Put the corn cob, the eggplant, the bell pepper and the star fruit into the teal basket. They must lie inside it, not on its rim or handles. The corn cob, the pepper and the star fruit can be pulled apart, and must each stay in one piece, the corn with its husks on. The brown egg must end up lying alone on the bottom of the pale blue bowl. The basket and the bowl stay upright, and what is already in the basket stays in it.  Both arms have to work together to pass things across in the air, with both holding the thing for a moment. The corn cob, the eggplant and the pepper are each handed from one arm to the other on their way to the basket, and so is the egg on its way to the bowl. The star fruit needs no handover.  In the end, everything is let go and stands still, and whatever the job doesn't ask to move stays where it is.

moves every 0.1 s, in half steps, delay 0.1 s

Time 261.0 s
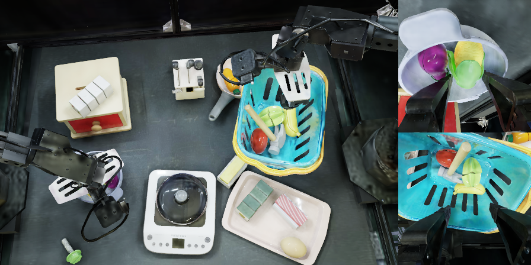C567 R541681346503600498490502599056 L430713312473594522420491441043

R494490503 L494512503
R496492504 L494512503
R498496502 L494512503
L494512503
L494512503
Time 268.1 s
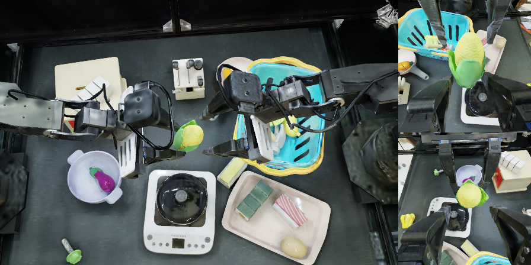C567 R495655311416553491489500599056 L489661312582557507510499400041

R474494499
R476492500
R478490500
R480492500
R480494500
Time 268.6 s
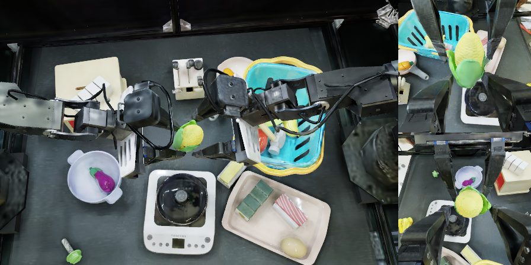C567 R491657311416553491489500599056 L489661312582557507510499400041

R482490500
R488486501
R492484499
R494482499
R494484499
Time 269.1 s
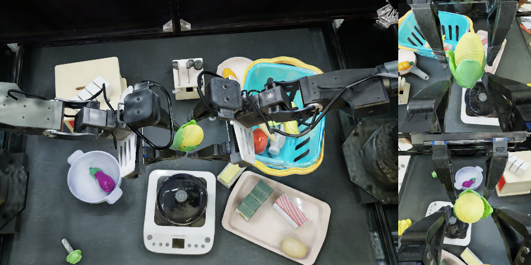C567 R490658311416553491489500599056 L489661312582557508510499400041

R494482501
R496486502
R498490500
R498494500
hold
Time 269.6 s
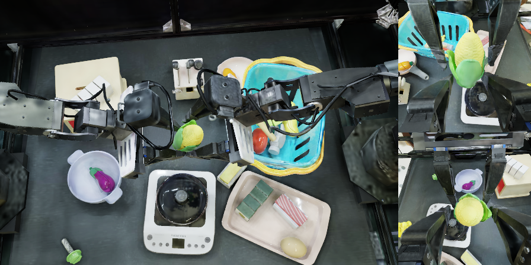C567 R489656311415552491489500599056 L489661312582557508510499400041

hold
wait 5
R502500500498502500494
R502500500498502500494
R500500500500500500488
R502500500500500500488
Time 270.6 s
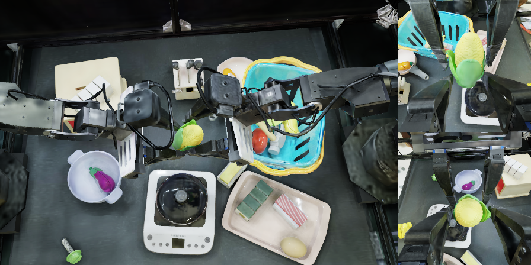C567 R489656311415552491490501600050 L489661312582557507510499400041

R500500500500500500488
R500498500502500502488
R500500500502500500494
R500500500500500500494
R500500500500500500494
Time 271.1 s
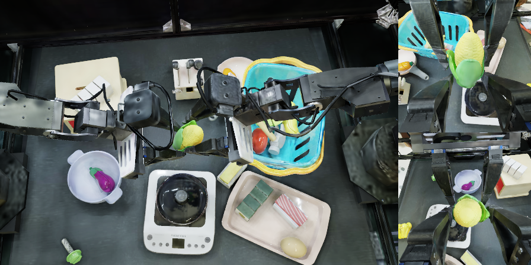C567 R489656311415552492491501600047 L489661312582557507509500400041

R500498500500500500504
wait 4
L500502500500500502515
L500500500500500502515
L502500500500500500510
hold
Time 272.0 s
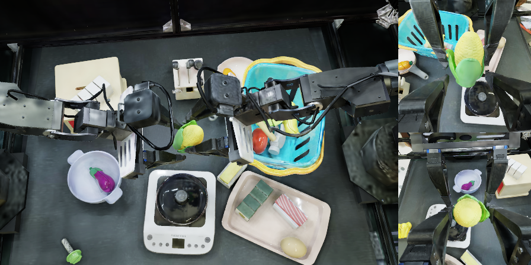C567 R489656311415552492491500600047 L489661312581558507510499400054

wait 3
R524500504 L478486500
R548500507500500496500 L454472497
R569516517500504484500 L434482495505508511500
R578534526499506472500 L424506494508514521500
R564538527499506472500 L436518495506512523500
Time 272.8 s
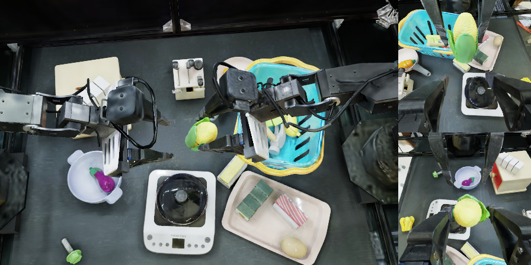C567 R496654312417554492491501600047 L482656311580559506506502400055

R561544528499508468500 L442532500507514527500
R566546527498508464500 L441542502511518531500
R569550529498510460500 L441550504510520535500
R569550533498510458500 L443552502510522537500
R567546531498510458500 L447552503512522539500
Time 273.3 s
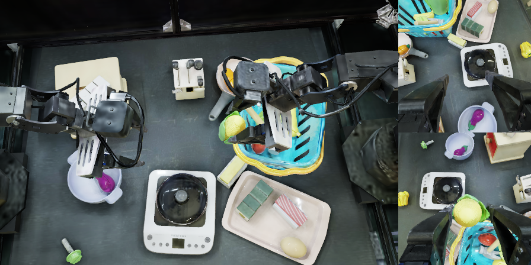C567 R510661318432573496497503600047 L470663309567575501490510401055

R563540531496512457500 L453548503512522537500
R559534528496510459500 L457546504512522537500
R557534528498510460500 L459544504512522537500
R557536528498510460500 L460544502512522537500
R557538528498510460500 L460544502512524537500
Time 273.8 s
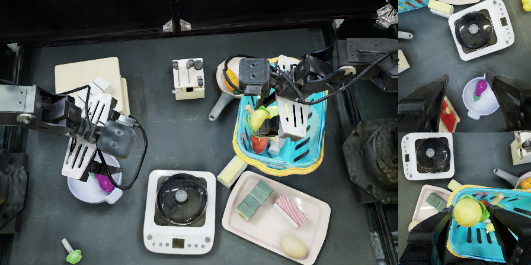C567 R525669325459591499506504600047 L459673310541591499467514407055

R559546528496512457500 L460544500512524537500
R558552526496512457500 L460544496512526537500
R554562524498512460500 L458544498512526537500
R552572521498510460500 L458542498512524535500
R541560512497506470500 L470530499509516525500
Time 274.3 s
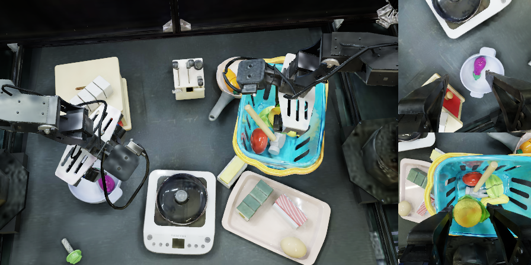C567 R536678331485599500515503599047 L451682310516599503447511416055

R533568507499506474500 L472528497508516523500
R530582503499504476500 L468534499509516525500
R528582503498504478500 L466534498509516525500
R524584502498504484500 L464540498507516525500
R518580498499502490500 L462542500507516527500
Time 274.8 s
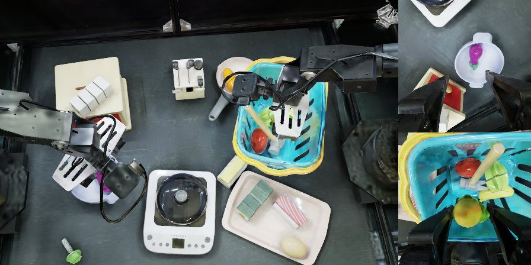C567 R540689332497600499518501598047 L447687310503600508437508422055

R516574498499502494500 L462540500507514525500
R516564498499502494500 L466536498506512521500
R518548498499502492500 L472526499504508517500
R517540496499500492500 L476526501503506512500
R517538496499500494500 L478528502503506512500
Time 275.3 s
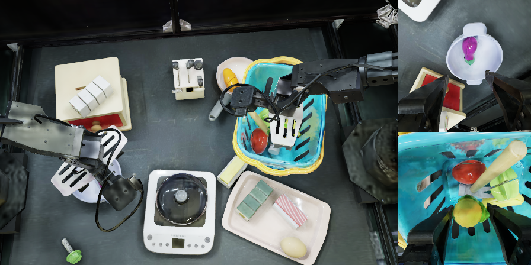C567 R540700332498600499519501598047 L442693310493599513431504428055

R517538496499500494500 L480530502501504510500
R519536496499500494500 L482526500501504510500
R519534496499500492500 L482524502501504510500
R519532494499500492500 L480524502501504510500
R519532494499500494500 L480524502501504508500
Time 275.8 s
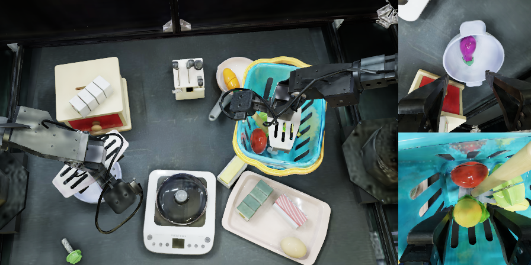C567 R540705332498600499519501598047 L441696310489598514429502430055

R519530494499500494500 L482520500501502508500
R517522496499500494500 L484514500501502506500
R519518496499500492500 L484512498501502506500
R519516496499500492500 L486510499501502506500
R517516496499500494500 L486508499501500506500
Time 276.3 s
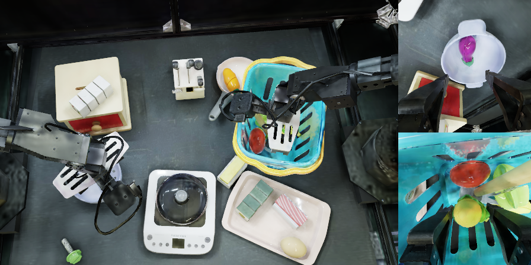C567 R540707332498600499519501598047 L440698310488598515428502431055

R517514496499500494500 L486508499499500506500
R515512495 L486508501
R510506497 L488508501
R506504499 L492504501
R502502498 L496502500
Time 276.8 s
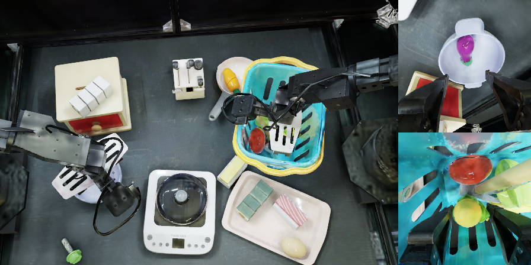C567 R542708331500600499519501598047 L439699310486598515427501431055

hold
hold
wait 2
R502500498500500500514 L500500500500500500494
R500500500500500500513 L500500500500500500494
R500500498500500500508 L500500500500500500488
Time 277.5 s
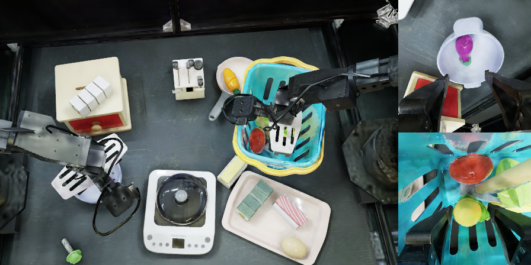C567 R542709331501600499519501598054 L439699310486598515428500431051

L500500500500500500488
L500500500500500500492
hold
hold
hold
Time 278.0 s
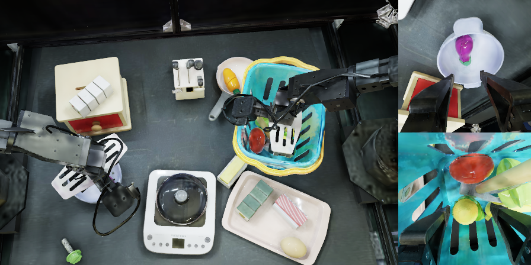C567 R542709331501600499519501598058 L439699310486598515428500431038

hold
R500484500 L498512502
R500472502 L496526502500496500500
R496444502 L494540503500492500500
R490422503 L493548505500490500500
R488432503 L495536508502490500500
R488432503 L495534510502494498500
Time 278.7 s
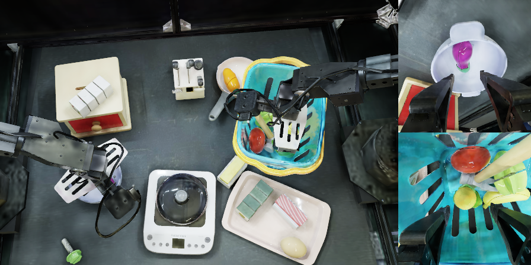C567 R544699331503600498519501598058 L437707310484598514430499429038

R488430503 L495532510
R488428503 L497530510
R488436503 L497526510
R490456503 L497516508
R488464503 L497514508
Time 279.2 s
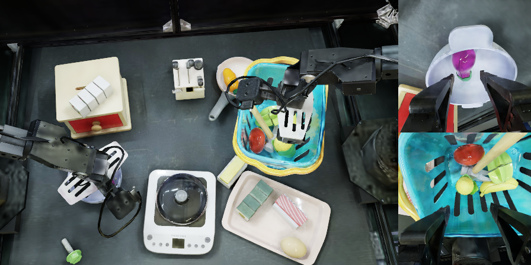C567 R544689331503600498519501598058 L436713311485598515430500429038

R488464503 L497512506
R488464503 L497512506
R490468503 L499510506
R490470503 L499510506
R490472503 L499508508
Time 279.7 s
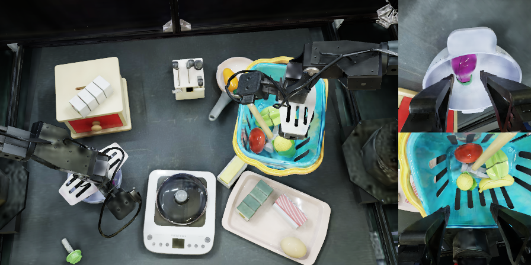C567 R544684331503600498519501598058 L436715311485598515430500429038

R487472505 L497508506
R488472503 L497508506
R490478503 L497506506
R490484503 L499502506
R488486503 L499500506
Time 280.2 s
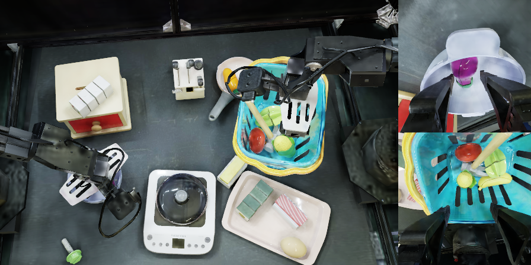C567 R543681331503600498519501598058 L436717312485598515430500429038

R488486503 L500500504
R488488503
R488488503
R492490503
R496494502
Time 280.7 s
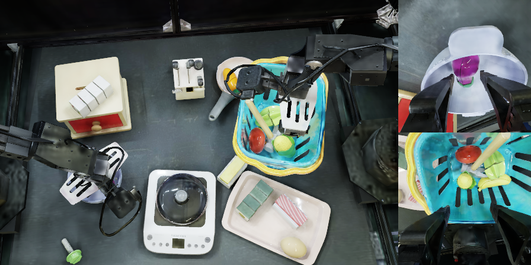C567 R542680331501600499519501598058 L436717312485598515431500428038

hold
hold
hold
hold
R500500500500500500493 L500500500498498500462
R500500500500500500493 L502500500498498500462
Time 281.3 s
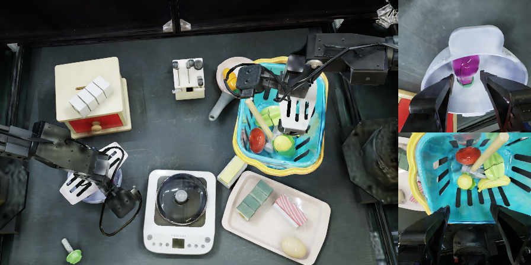C567 R542679331501600499519501598057 L436717312485598515431500428032

L500500500500500500475
L502500500500502500476
L502500500500500500476
L500500498500500500476
R486494495501498506500 L502494498
R473486487501498512500 L502486498
R458478480502496520500 L506474497
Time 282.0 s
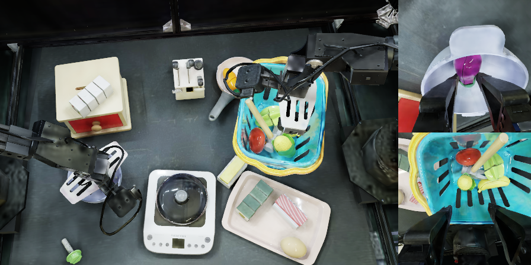C567 R540678331498600499518501598052 L435717312484598515432500427024

R450474475501492524500 L511462493
R448474475501492526500 L517448490
R450476475501492528500 L519438488
R456478477501494528500 L526426487497498490490
R460478480501494526500 L530416485494494481490
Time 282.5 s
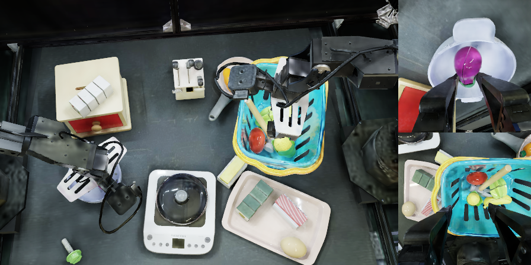C567 R531674326481598500513503599052 L436709312483598514433499426024

R471486485500496518500 L526432487494494481490
R472488483500494520500 L537438492493488475490
R468486483500494522500 L549436495489482469490
R464484480501492526500 L560436500488476461490
R466488478501492526500 L566442503488474459490
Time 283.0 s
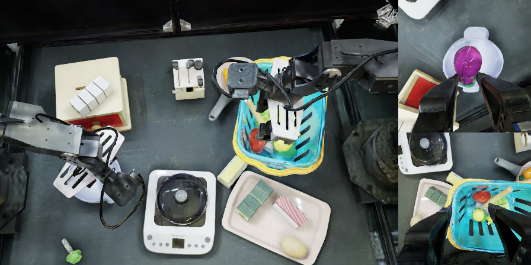C567 R523669323463593499509504600052 L443696310498600508440505420024

R468492479501492526500 L570448501488474459490
R468490481501492526500 L572450501488476459490
R468490481501492524500 L570452501486476458490
R468490481503492524500 L570452503486476458490
R468490479503490524500 L568452503488474459490
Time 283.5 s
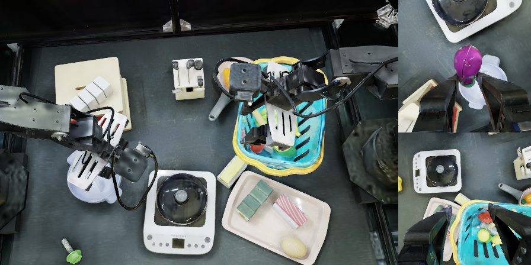C567 R514664319444583498503505600052 L456688310524597501458511410024

R468490479503490526500 L568452503488474459490
R466488480501492526500 L568450503488476459490
R466486480503492526500 L566452505488476459490
R466482480503492526500 L568450505486476458490
R466480480503492524500 L566450505486476458490
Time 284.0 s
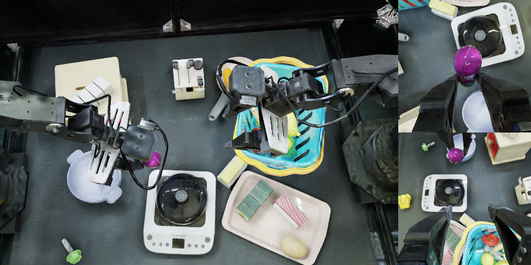C567 R506659315428569496497503600052 L469680311550587499479511403024

R468472483503490524500 L566450507488474461490
R469468485503490524500 L566450505488476461490
R475464489502492522500 L568444503490478461490
R481462494500494520500 L570440501490478461490
R488474495501496512500 L553444497493486469490
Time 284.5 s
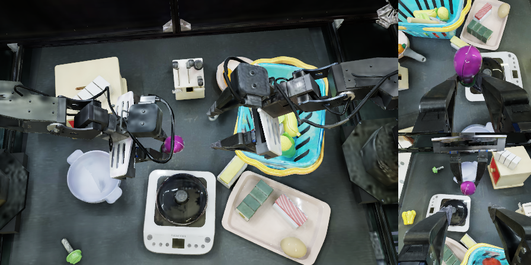C567 R499651312417555492491500600052 L482672313571570504502504400024

R494484499499500506500 L533452491496494477490
R496492502 L519460492499496486490
R496494502 L515462493499498488490
R496494502 L513460491499500488490
R498496502 L513456493499498486490
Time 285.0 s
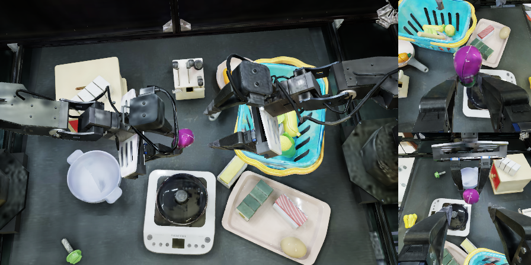C567 R498649312415552491490500599052 L487667313578563507509500400024

L513454493499498486490
L511460493501500488490
L511464493501502490490
L509470493501502492490
L509470491501502492490
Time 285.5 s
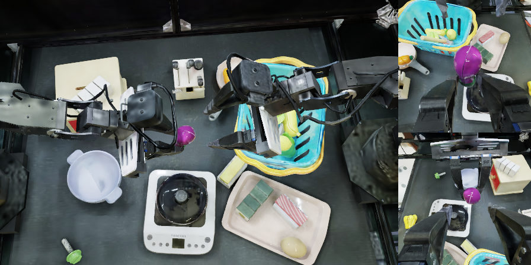C567 R498648312415551491490500599052 L488664313579560508511499401024

L509472491501502492490
L509472493501502492490
L507478493501502494490
L502486496
L502494498
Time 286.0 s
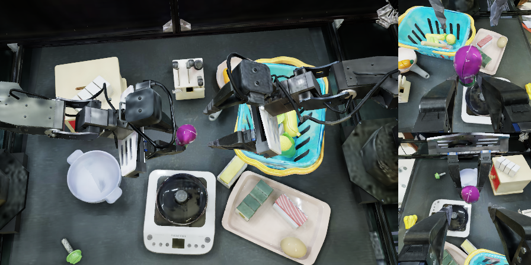C567 R498648312415551491490500599052 L489661312581558508510499401024

hold
hold
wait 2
R482508500
R468514499
R464518500
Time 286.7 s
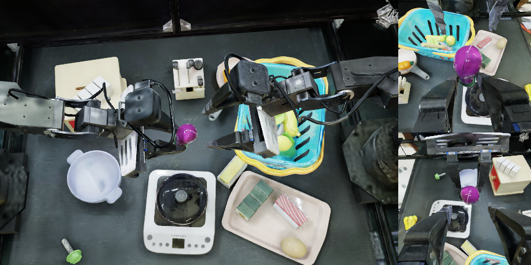C567 R497649312415551491490500599052 L489661312581558508510499401024

R468516501
R474514501
R480510500
R484510500
R484508500
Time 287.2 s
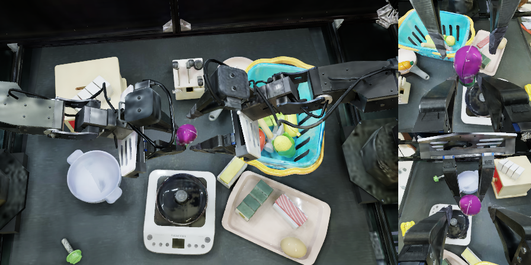C567 R490652311415551491490501600052 L489661312581558508510499401024

R484508500
R484508500
R488506501
R494502499
hold
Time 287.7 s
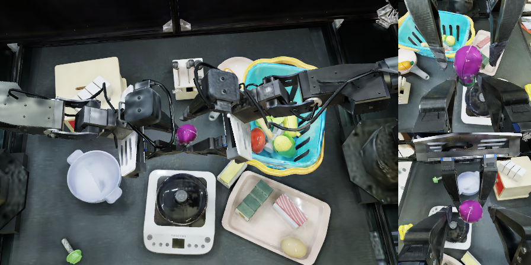C567 R488653311415552491490501600052 L489661312581558508510499401024

hold
hold
R500500502502500500460
R500500502502500500460
R500500500500500500470
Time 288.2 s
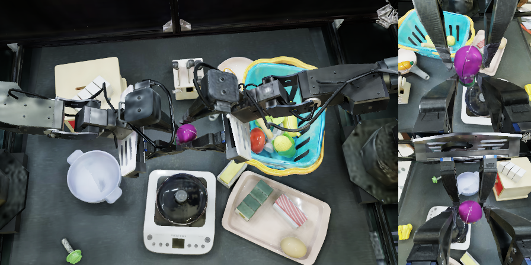C567 R487653311415551491490500600031 L489661312581558508510499401024

R500500500500500500477
R500500500500500500478
R500500500500500500478
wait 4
L498502500500500500536
L500498500500500500536
L500500500500500500529
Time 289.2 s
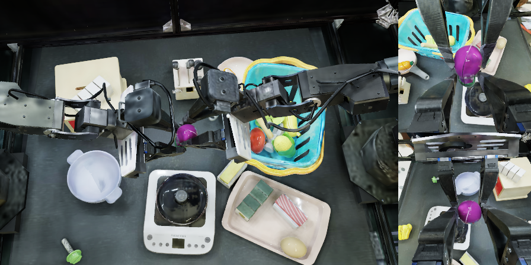C567 R487653311415551491490500600030 L489661312581557508510499401040

L500500500500500500509
hold
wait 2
R527500507500500498490 L482486498
R555502514501498494490 L464476496
R574514528504496484490 L456478479500500504500
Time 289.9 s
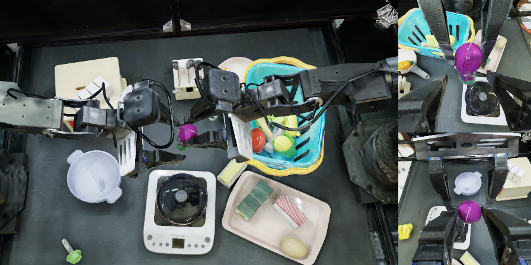C567 R489653312415551491490500599030 L488660312581558508510499401058

R576530542504496476490 L456494463499502508500
R578538546503496470490 L459506449501502510500
R555532530500498478490 L471508465501502508500
R553534528500496476490 L484520460503502512500
R559540532505492470490 L489534451500502518500
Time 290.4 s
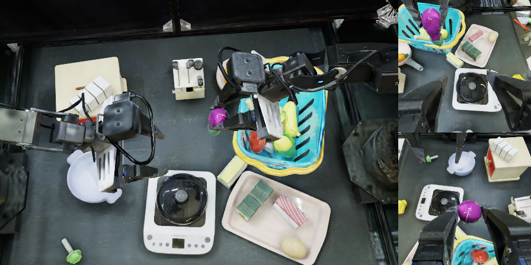C567 R503656320424564490486498599030 L481658304578562507511498401058

R561542536505494468490 L494536445500504520500
R562540541504496466490 L500538438502504522500
R562536539506492464490 L504542438501502524500
R553528532505492470490 L503536448502502522500
R551524535505494470490 L504536444500504522500
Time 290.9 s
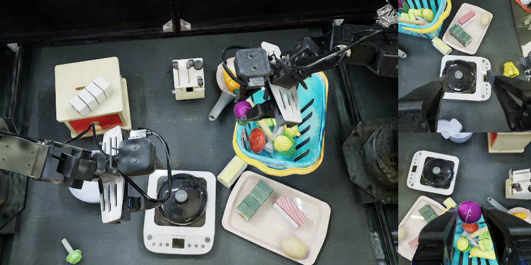C567 R515663328440579491481497598030 L480666292568573505509499400058

R556530538506492466490 L504540440499502526500
R549528533505494470490 L503532448500500522500
R550528537505494468490 L502534442500502524500
R556530540506492464490 L502538438497502526500
R549526531503492470490 L501532450498502522500
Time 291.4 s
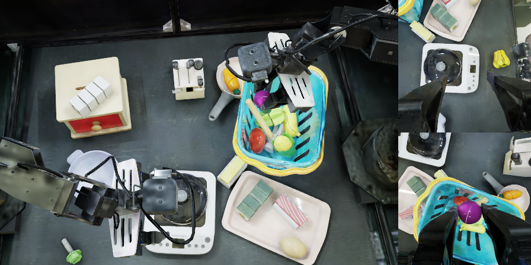C567 R526668336460591492476497597030 L481675279553585504507500400058

R551530535505494470490 L501530448498502522500
R555536536506492466490 L504534442500500524500
R551536533505492468490 L502532446500502522500
R549546533503494470490 L500532444500502520500
R545558531503494470490 L503530448498502520500
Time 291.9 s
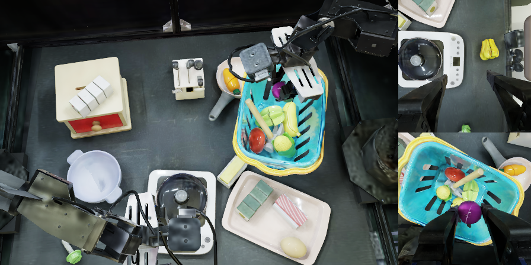C567 R536674345481598496470498596030 L482683267538593502506500400058

R549570529503492468490 L504534446498502520500
R544582521503494474490 L504534446498502518500
R533586511500496480490 L501532452500500516500
R526580505499496486490 L500528458501502514500
R524568500497496488490 L502522466499500512500
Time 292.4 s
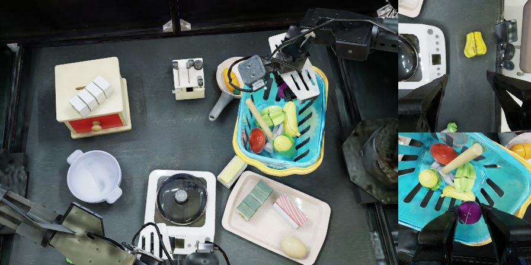C567 R542688351496600499467499594030 L483692256524597501505500400058

R520548498497498490490 L500510478499500506500
R517542496497498494490 L501508488
R517540496499498494490 L501510492500500502500
R517538494497500494490 L503510494
R519534494497498494490 L503508494
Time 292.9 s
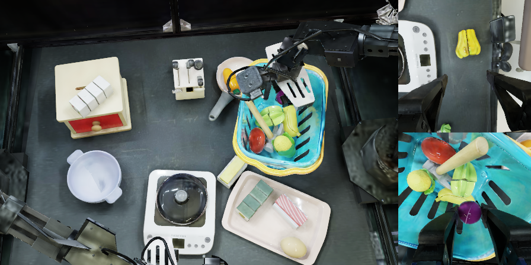C567 R542697352498600500466500594030 L483697252518598501505500400058

R519530492497500494490 L503504494
R517530492496500496490 L503504494500500500500
R517530492497500494490 L502502496
R517528494497500494490 L502502496498500500500
R519524492497500494490 L500500496
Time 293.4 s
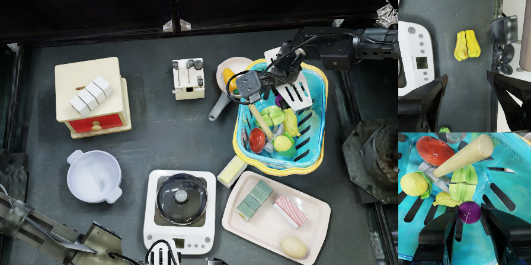C567 R542701353498600500466500594030 L484700251518598501505500400058

R519518492496500496490
R519514492497500494490 L500494500
R517512492497500494490 L500492502
R517512490497498494490 L500492502
R517510490496498496490 L500492502
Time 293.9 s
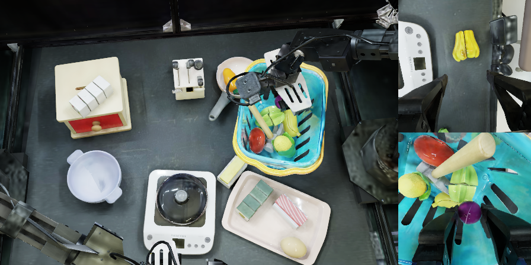C567 R543702353499600500467500594030 L484700251518598500505499400058

R515508493 L500492502
R511506493 L500494500
R507504495 L500494502
R505504494 L500494500
R502502496 L498494500
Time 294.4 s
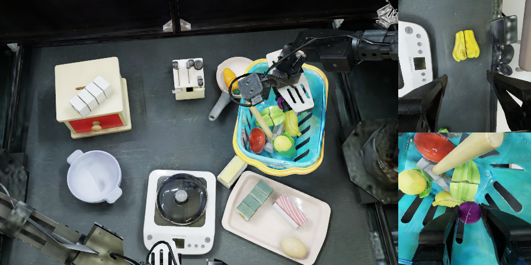C567 R544702352500600499466501594030 L484700251518598500505499400058

L500494500
hold
hold
hold
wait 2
R498500502500500500514
